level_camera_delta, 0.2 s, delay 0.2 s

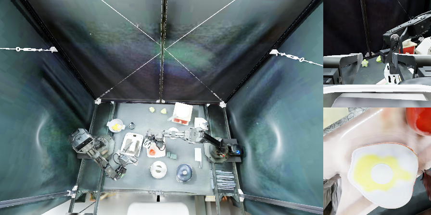R -68 1213 261, -4 99 -14, -55 -14 -82, 63. L -151 994 199, 50 0 87, 86 9 -49, 50. Camera 1238, 2 90 44, 100 -2 0

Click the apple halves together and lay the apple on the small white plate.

R500499497501498500501 L500500500500500500501
